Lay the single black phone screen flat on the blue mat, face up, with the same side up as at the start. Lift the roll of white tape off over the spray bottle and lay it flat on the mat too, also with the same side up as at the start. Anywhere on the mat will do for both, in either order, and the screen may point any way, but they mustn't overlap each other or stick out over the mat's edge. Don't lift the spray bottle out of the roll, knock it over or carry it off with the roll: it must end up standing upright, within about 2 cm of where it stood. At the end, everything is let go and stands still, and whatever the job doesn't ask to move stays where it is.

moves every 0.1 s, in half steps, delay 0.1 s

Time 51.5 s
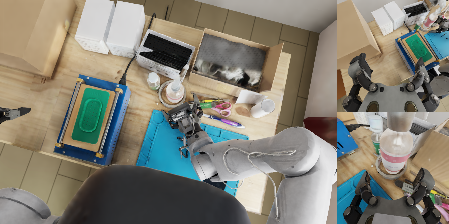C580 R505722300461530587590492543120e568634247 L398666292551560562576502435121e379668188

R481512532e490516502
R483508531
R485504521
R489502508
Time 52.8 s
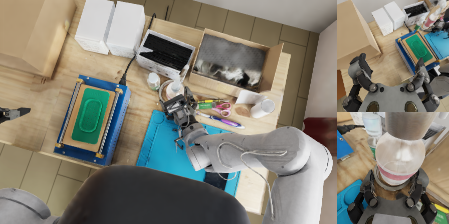C580 R502724307460529587590492544100e565636248 L398666292551560562576502435121e379668188

R504468497
R510458498
R514458498
R514462498
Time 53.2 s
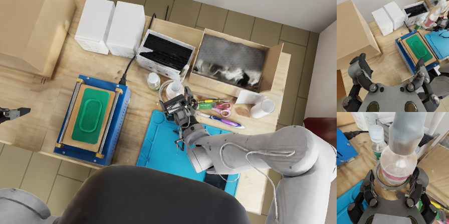C580 R502718305460530587589492544100e567632248 L398666292551560562576502435121e379668188

R510476498e521486492
R504488501e515496493
R504496501
hold
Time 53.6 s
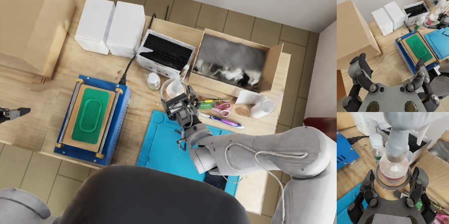C580 R503714305460529587590492544100e570629247 L398666292551560562576502435121e379668188

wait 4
R498480498498500502490
R497460496494500503490
R500448502489500508490
R503444506484500513490
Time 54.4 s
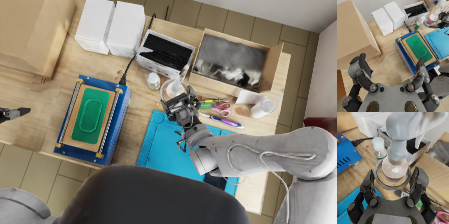C580 R503711304459532586590495544099e571625246 L398666292551560562576502435121e379668188

R506450509484502513490
R506454511484502511490e532454476
R508462513487500508490e531464478
R511462518493500507490
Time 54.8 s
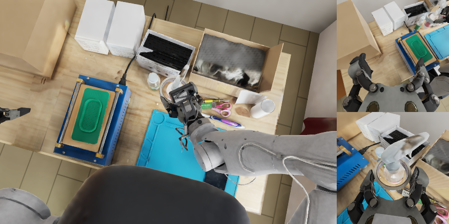C580 R503703305457539581590508544099e576615243 L398666292551560562576502435121e379668188

R514470520497500505490
R514474520
R513474518
R511472516
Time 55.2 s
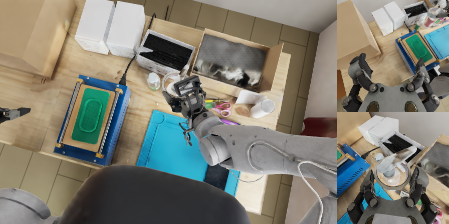C580 R505698307455540580589512544099e579610240 L398666292551560562576502435121e379668188

R506470513498502502490
R503468506
R501468504493500505490
R501470504489500508490
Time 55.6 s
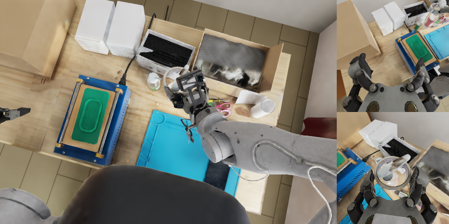C580 R506693309455542579589514543099e581606238 L398666292551560562576502435121e379668188

R506470509484500513490e526484475
R506476509478500516490e530488473
R513476516478502516490
R514476520478502516490
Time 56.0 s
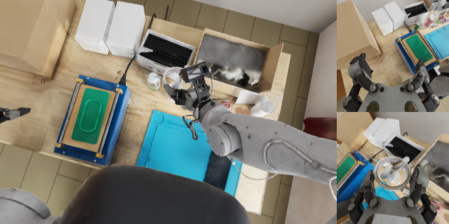C580 R506690309450548572587529541099e585603234 L398666292551560562576502435121e379668188

R517478526484502513490
R518478531490502510490
R519478529496502503490
R519476529
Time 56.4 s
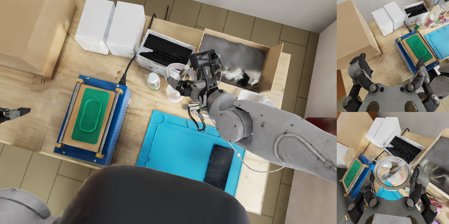C580 R509687312446552566584540536099e587602231 L398666292551560562576502435121e379668188

R514468522511502494490e507494491
R511462518520502488490e506492489
R501462504522500488490
R495466493522498486490
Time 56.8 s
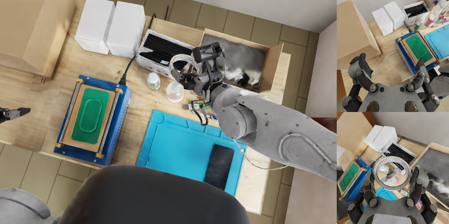C580 R511681316450549572587532539099e588600229 L398666292551560562576502435121e379668188

R488472478526492483490
R484478466529486483490
R484490454528480483490
R485498448526478485490e511502492
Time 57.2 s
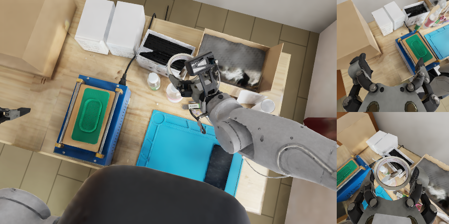C580 R509675312450540577586513549099e588597228 L398666292551560562576502435121e379668188

R489506439520478488490e520508484
R496510430515482493490
R502510443509488494490
R502512443508488497490
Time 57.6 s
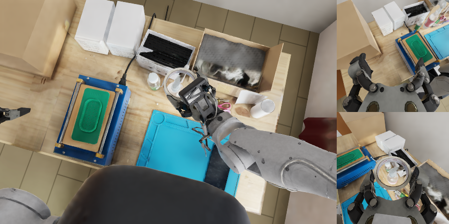C580 R507676299442533574578499562099e591598226 L398666292551560562576502435121e379668188

R503510437508486497490
R506516426506486497490
R504508455504492497490e521510480
R503524461502496500490e521524490
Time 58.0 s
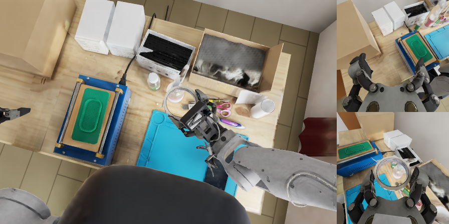C580 R506678287435530570572494569099e593598223 L398666292551560562576502435121e379668188

R502536453502496502490
R500550439498494500490
R501556447
R500564453
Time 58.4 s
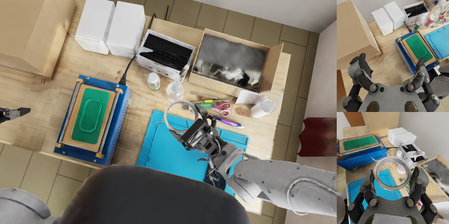C580 R507685277433528568569492572099e595604223 L398666292551560562576502435121e379668188

R496570454
R497550470e508550509
R499550470e509554503
R501554469
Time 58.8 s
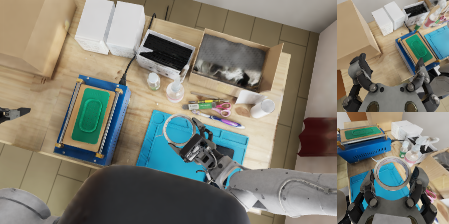C580 R506695270432529568569492572099e596614227 L398666292551560562576502435121e379668188

R499568458
R499550470
R499550470
R499554468
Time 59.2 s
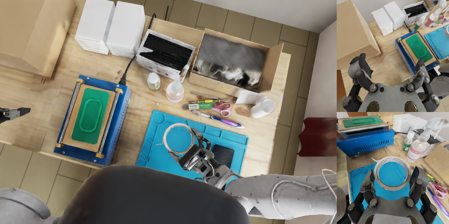C580 R506705263433529568569493572099e596625228 L398666292551560562576502435121e379668188

R498560464
R497546472e503548491
R499536482e504540487
R502532489
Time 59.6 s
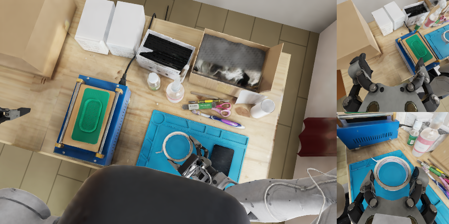C580 R505714258432529568569493572099e595634228 L398666292551560562576502435121e379668188

R503530491
R501524492
R501520494
R499516494
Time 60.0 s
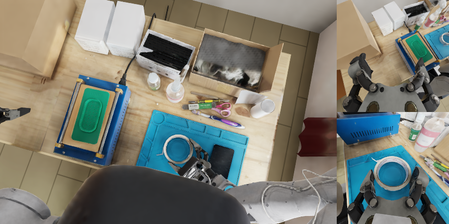C580 R506719256433529568569493572099e595639227 L398666292551560562576502435121e379668188

R500510498
R500510498
R500512500
R498514498
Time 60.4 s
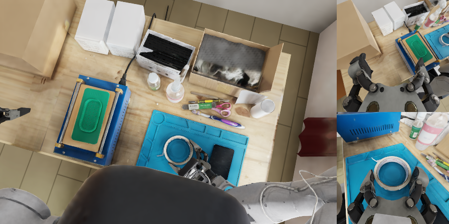C580 R506721255433529568570493572099e595641226 L398666292551560562576502435121e379668188

R498510500e505512491
R498506500e505508491
R504504501
hold
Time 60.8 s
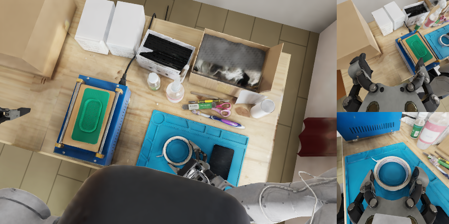C580 R505723255432529568569493572099e595643225 L398666292551560562576502435121e379668188

hold
hold
R500502502500500498523
R500500500500500498523
R500500500500500500518
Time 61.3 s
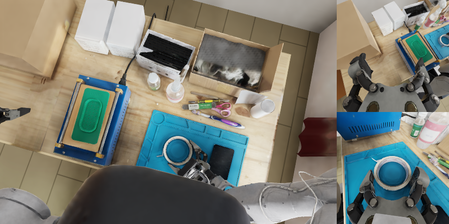C580 R505723255433530568569493572109e595643225 L398666292551560562576502435121e379668188

hold
hold
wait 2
R507484493
R516470485
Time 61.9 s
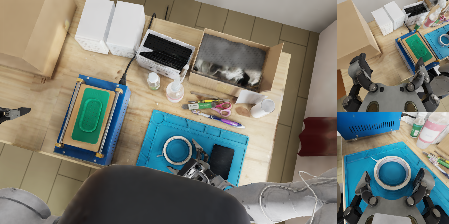C580 R506723255433530568569493572120e596642225 L398666292551560562576502435121e379668188

R525444478
R530428475
R528424477e539432457
R527430481e536436451
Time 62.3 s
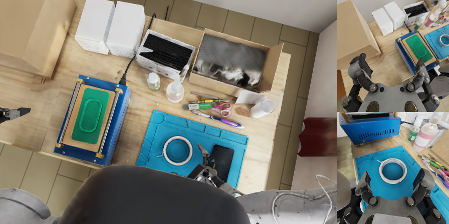C580 R510712250432530567569493572120e600633222 L398666292551560562576502435121e379668188

R517456491
R508482499
R502498502
hold
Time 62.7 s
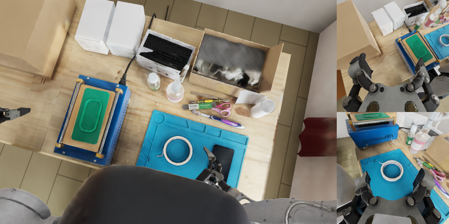C580 R513705248433530568569493572120e604626217 L398666292551560562576502435121e379668188

hold
hold
hold
hold
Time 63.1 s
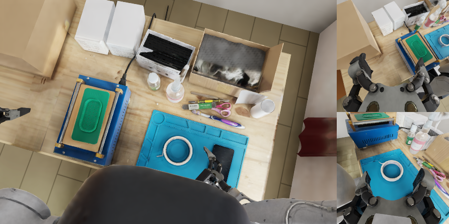C580 R513705248433530568569493572120e604626216 L398666292551560562576502435121e379668188

hold
hold
hold
hold
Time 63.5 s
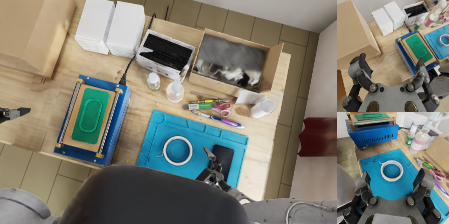C580 R513705248433530568569493572120e604626216 L398666292551560562576502435121e379668188

hold
hold
hold
hold
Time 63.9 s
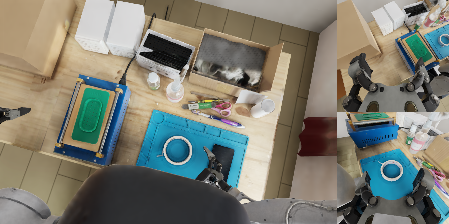C580 R513705248433530568569493572120e604626216 L398666292551560562576502435121e379668188

done
